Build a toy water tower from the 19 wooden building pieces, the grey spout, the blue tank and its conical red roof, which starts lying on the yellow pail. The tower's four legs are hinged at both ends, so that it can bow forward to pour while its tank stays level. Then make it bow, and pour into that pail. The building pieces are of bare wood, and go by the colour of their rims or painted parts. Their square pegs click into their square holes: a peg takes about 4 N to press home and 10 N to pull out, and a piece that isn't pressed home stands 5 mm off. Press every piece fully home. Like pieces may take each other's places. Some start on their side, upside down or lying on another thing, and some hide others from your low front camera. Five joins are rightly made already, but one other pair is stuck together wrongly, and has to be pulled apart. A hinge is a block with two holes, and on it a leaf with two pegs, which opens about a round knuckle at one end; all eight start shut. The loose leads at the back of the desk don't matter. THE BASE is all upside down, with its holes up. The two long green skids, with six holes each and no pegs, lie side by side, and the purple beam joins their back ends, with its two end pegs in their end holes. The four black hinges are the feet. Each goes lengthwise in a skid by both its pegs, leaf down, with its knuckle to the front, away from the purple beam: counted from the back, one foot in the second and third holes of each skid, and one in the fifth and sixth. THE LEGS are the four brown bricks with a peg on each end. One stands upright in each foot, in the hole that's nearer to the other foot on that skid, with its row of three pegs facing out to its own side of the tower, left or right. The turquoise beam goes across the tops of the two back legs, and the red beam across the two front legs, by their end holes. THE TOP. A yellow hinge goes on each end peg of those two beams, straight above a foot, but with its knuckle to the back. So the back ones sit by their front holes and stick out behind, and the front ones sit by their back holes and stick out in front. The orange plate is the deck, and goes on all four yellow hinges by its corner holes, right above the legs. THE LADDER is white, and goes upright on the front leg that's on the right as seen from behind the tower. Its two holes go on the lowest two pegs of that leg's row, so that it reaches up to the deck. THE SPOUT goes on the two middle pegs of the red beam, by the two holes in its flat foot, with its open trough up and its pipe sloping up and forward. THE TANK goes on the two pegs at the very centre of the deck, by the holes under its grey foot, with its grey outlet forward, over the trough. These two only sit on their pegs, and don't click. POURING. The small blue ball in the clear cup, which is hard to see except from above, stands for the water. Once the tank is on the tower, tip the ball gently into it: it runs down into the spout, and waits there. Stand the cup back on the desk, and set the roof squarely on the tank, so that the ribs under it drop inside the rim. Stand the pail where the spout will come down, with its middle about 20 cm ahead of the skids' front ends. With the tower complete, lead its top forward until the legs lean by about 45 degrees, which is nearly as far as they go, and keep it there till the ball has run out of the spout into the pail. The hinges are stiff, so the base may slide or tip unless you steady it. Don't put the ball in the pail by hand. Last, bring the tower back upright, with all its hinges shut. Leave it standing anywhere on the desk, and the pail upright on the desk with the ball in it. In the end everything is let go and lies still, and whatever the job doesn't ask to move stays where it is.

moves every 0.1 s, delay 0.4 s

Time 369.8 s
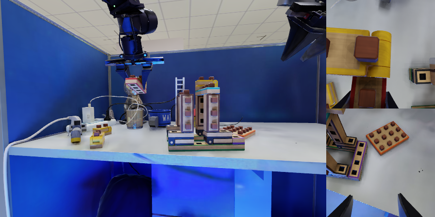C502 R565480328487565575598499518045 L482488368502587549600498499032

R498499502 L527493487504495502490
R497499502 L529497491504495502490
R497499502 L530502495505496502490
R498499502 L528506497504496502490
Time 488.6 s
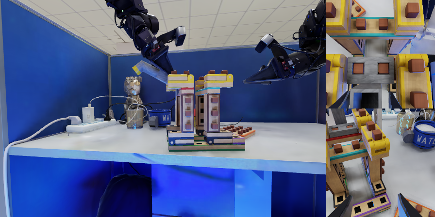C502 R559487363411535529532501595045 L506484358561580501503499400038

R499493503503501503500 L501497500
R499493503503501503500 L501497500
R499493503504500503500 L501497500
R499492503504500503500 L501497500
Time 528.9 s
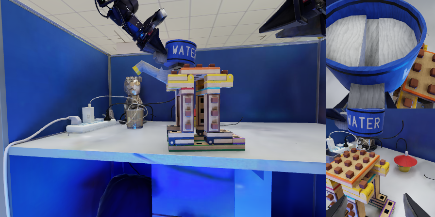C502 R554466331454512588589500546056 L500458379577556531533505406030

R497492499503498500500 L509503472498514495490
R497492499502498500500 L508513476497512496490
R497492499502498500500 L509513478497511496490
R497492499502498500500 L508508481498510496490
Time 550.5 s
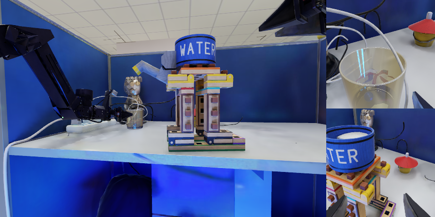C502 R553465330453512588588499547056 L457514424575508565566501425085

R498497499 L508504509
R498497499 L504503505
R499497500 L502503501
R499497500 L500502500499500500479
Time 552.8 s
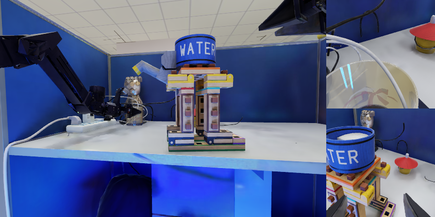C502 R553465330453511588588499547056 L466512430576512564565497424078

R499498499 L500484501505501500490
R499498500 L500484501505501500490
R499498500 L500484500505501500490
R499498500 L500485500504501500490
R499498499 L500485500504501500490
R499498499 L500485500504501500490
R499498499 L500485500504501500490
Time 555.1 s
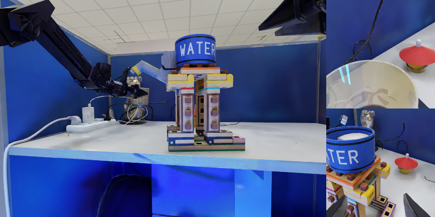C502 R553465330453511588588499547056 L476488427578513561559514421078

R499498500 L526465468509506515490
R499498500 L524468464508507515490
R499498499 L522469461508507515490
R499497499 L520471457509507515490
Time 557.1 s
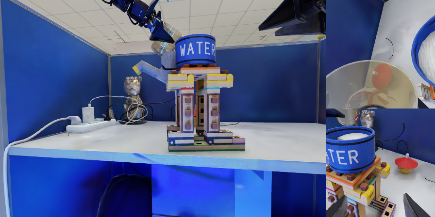C502 R553465330453511588588499547056 L507447378580542543506566425078

R499498500 L501503499
R498498499 L501503501
R499498500 L501502501
R500498500
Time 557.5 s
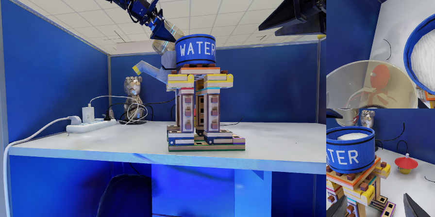C502 R553465330453511588588499547056 L508447375580543542504566425078

R500498500
R499498500
R498498499
R499498499
R499498500
R499498500
R499498500
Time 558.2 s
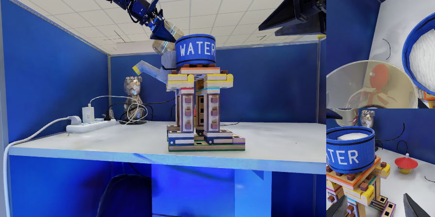C502 R553465330453511588588499547056 L508447375580543542504566425078

R499498500
R500498500
R500498500
R499498500
R499498500
R500498500
R500498500
R499498500
R499498500
R500498500
R500498500
R499498500
R499498499
R499498500 L502499498505500506490
R498498499 L504498495511500511490
R499498499 L506499492514500515490
R499498500 L505498492515499515490
R499498500 L503496493516499515490
R499498500 L502495493516499515490
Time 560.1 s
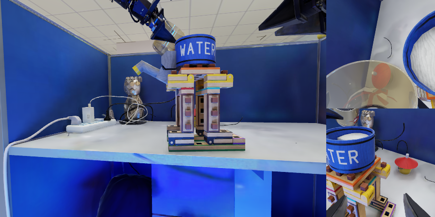C502 R553465330453511588588499547056 L509447375578544544501570428078

R499498500 L503495493515499515490
R499498500 L503496492515499515490
R500498500 L503495492516499515490
R500498500 L503495493516498515490
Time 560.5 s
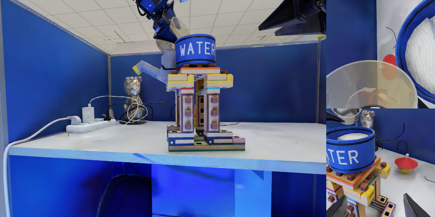C502 R553465330453511588588499547056 L512447372568549554484582445078

R499498499 L501494495514498512490
R499498499 L500493497512498510490
R499498500 L498492500510498508490
R498498500 L498493500509498506490
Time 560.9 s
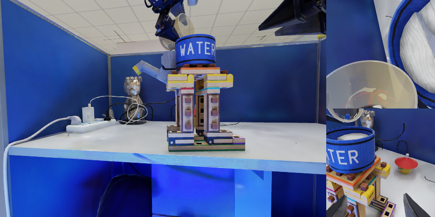C502 R553465330453511588588499547056 L515447368559551563468586461078

R498498499 L498493500508499505490
R499498500 L498493499507499505490
R500498500 L498493498507499505490
R500498500 L498493498508498506490
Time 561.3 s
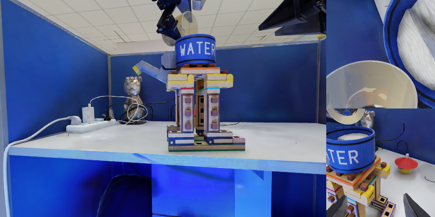C502 R553465330453511588588499547056 L517447367554550568459586470078

R499498500 L499494498508498506490
R499498500 L498494499507498505490
R499498500 L498494499507498505490
R499498500 L497493499507498505490
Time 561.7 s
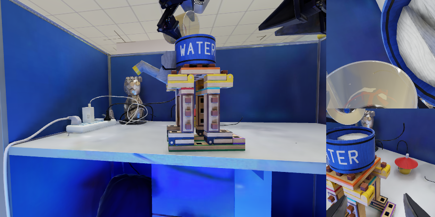C502 R553465330453511588588499547056 L517447366551548572452585477078

R500498500 L497493500506498503490
R500498500 L496493501503498501490
R499498500 L495493501
R499498500 L496494501
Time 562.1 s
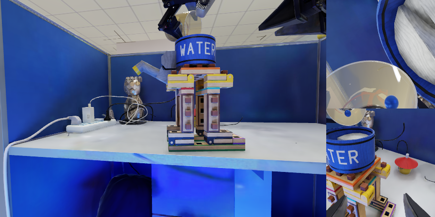C502 R553465330453511588588499547056 L519447365547546576445582484078

R500498500 L495496501
R500498500 L496496501
R499498499 L496497501
R499498499 L496497501
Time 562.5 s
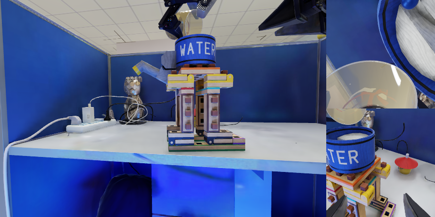C502 R553465330453511588588499547056 L519446365546545577445582486078

R499498500 L496497501
R498498500 L496497501
R498498499 L495497501
R499498500 L496497501
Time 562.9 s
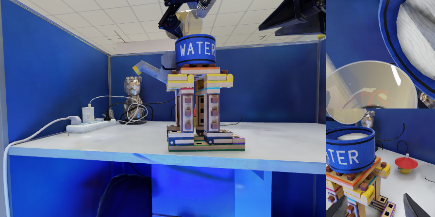C502 R553464330453511588588499547056 L519446365546544577445582486078

R500498500 L496497501
R500498500 L496497501
R499498500 L496497501
R499498500 L496497501
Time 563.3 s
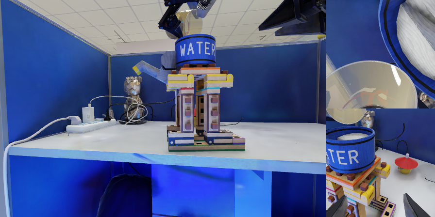C502 R553465330453511588588499547056 L519446365546544577445582486078

R500498500 L495496501
R500498500 L496496501
R499498499 L496497501
R498498499 L495497501
R498498499 L496498501
R499498500 L496498501
R499498500 L496497501
R499498500 L496498501
R499498500 L495497501
R500498500 L489491513499498496490
R500498500 L483485524498497492490
R499498500 L482484527498496490490
R499498500 L485494528495495488490
R500498500 L491501529492496484490
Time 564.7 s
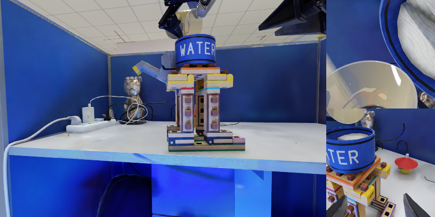C502 R553465330453511588588499547056 L519445365547544576446583486078

R500498500 L494504530491496481490
R500498500 L493504530491496480490
L492505531492496479490
R499498500 L492506530492496479490
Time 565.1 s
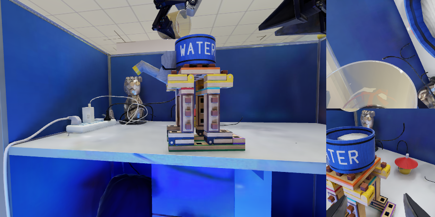C502 R553465330453511588588499547056 L513441376548541578457588480078

R499498500 L492508530491496479490
R499498500 L491511529491496479490
R499498500 L491513528490497479490
R500498500 L490512528491497479490
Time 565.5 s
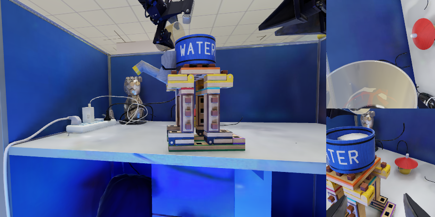C502 R553465330453511588588499547056 L509445389554536576484593467078

R500498500 L489514528490498480490
R499498500 L488515528490498480490
R499498500 L486517526490498480490
R499498500 L485516526490498479490
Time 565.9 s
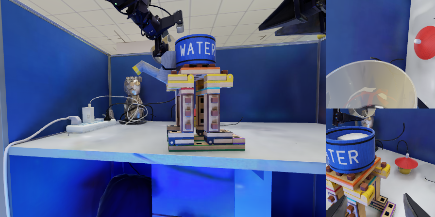C502 R553465330453511588588499547056 L505451400558532575508589456078

R499498500 L484517524490499480490
R500498500 L483519523490499480490
R500498500 L489511514494500487490
R500498500 L489511513494500487490
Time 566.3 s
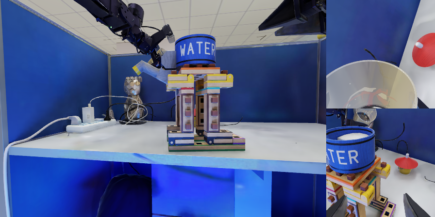C502 R553465330453511588588499547056 L499459411562527573530578445078

R500498500 L488514514492501484490
R499498500 L489513512493501487490
R499498500 L483518514492500488490
R500498500 L481518515492500486490
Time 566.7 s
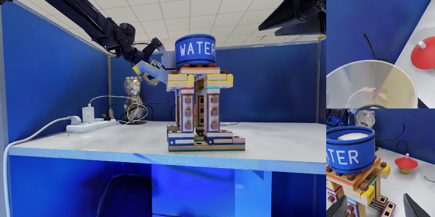C502 R553465330453511588588499547056 L494467418566523572544565439078

R500498500 L486514511494501488490
R499498500 L485519509492501488490
R499498499 L484520509492501486490
R499498500 L485518509493501488490
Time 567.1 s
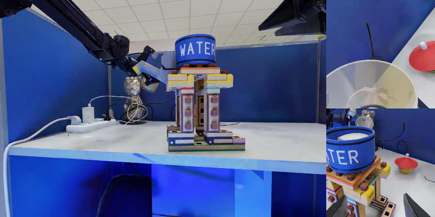C502 R553465330453511588588499547056 L488474424569518570555551433078

R499498500 L482522509492501488490
R500498500 L479523508491501487490
R500498500 L481522506492501488490
R499498500 L482525505492501489490
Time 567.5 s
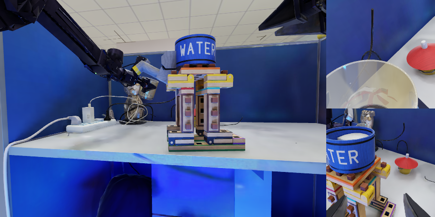C502 R553465330453511588588499547056 L484482426571516568560538429078

R499498500 L481526505492502489490
R499498500 L481528504492502488490
R499498500 L489518502494502492490
R500498500 L491515501496501494490
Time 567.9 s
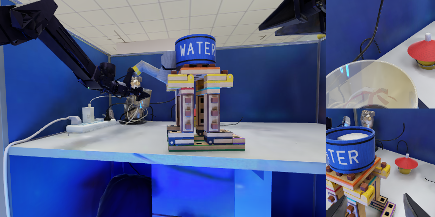C502 R553465330453511588588499547056 L475492430573513567564521426078

R500498500 L494515500497502495490
R500498500 L493518500496502495490
R500498500 L493518500496501496490
R499498500 L494506501498500497490
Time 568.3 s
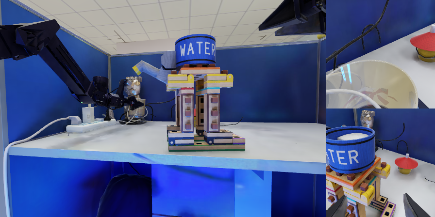C502 R553465330453511588588499547056 L469503431575510566565507425078

R499498500 L496503501
R500498500 L498506500
R500498500 L499508500
R499498500 L500508500
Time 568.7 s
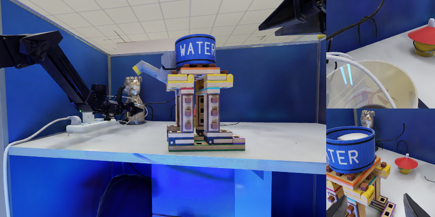C502 R553465330453511588588499547056 L468510431576510564564501423078

R499498499 L500506500
R499498499 L500505500
R498498499 L500504501
R498498500 L500503501
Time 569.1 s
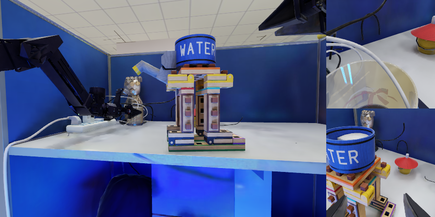C502 R553465330453511588588499547056 L466513431576509565565500424078

hold
hold
R500498500
R500498500
